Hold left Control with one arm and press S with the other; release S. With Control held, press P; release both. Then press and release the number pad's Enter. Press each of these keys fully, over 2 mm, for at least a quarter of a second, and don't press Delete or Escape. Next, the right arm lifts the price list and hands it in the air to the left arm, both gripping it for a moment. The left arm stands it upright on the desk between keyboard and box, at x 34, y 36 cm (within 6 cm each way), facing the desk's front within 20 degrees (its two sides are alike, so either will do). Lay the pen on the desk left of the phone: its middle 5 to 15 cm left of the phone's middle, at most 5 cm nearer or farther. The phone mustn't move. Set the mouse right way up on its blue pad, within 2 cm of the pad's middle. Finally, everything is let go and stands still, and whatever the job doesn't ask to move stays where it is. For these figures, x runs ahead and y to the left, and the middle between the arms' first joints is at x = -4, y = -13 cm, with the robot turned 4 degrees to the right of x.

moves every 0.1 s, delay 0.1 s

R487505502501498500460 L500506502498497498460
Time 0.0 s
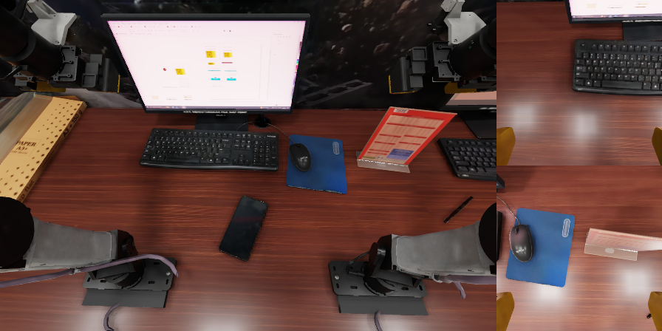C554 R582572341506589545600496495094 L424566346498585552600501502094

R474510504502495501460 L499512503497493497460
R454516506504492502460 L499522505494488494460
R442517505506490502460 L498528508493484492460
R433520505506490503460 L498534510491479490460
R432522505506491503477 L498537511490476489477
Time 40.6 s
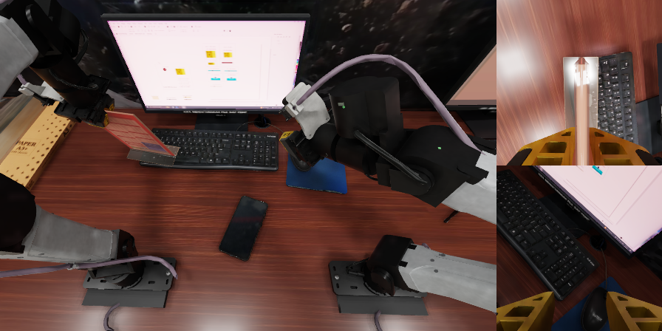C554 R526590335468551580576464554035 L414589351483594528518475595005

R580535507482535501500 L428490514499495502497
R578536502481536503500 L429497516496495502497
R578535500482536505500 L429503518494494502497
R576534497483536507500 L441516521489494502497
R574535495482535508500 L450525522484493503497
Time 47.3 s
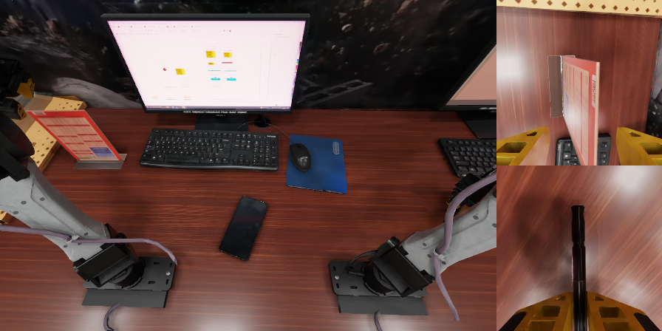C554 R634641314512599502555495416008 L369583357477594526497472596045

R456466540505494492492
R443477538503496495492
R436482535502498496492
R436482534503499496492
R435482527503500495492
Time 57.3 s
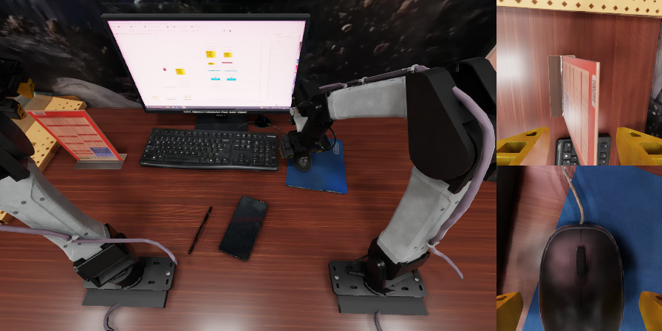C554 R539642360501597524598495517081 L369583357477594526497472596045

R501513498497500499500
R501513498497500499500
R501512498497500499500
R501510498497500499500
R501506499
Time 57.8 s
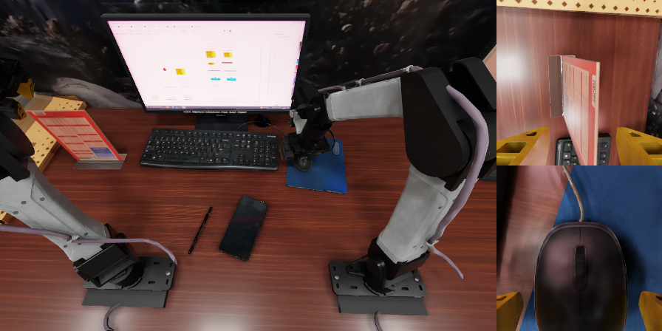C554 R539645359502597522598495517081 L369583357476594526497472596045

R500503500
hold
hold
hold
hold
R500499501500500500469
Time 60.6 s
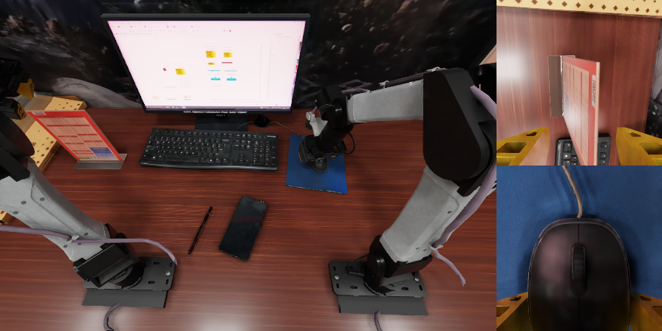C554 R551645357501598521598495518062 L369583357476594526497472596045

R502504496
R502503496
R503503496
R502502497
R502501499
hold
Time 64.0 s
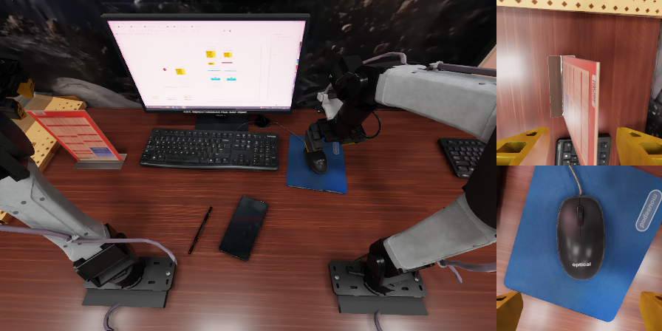C554 R553622349501598521598495518081 L369583357476594526497472596045

hold
hold
hold
hold
hold
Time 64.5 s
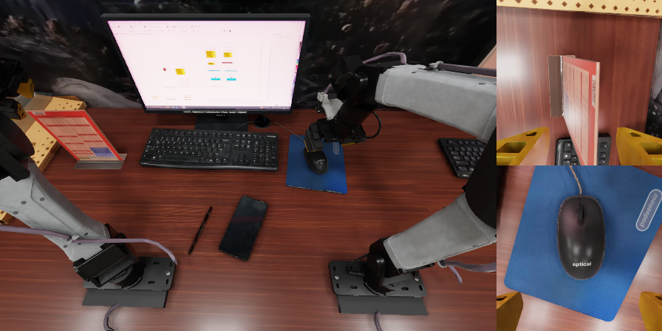C554 R553622349501598521598495518081 L369583357476594526497472596045

hold
hold
hold
hold
hold
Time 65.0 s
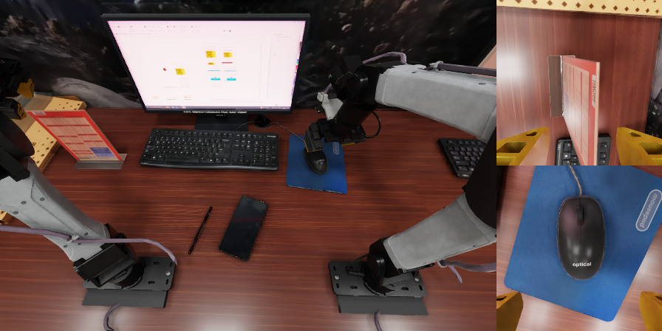C554 R553622349501598521598495518081 L369583357476594526497472596045

hold
hold
hold
hold
hold
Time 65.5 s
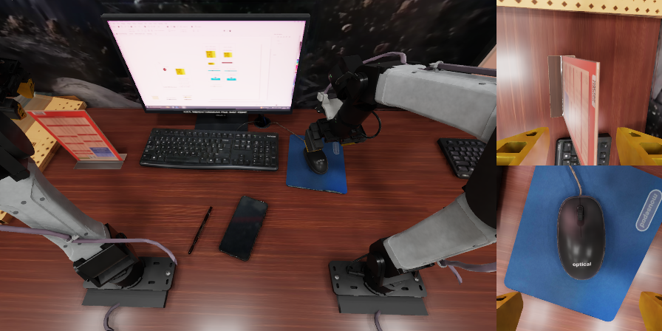C554 R553622349501598521598495518081 L369583357476594526497472596045

done
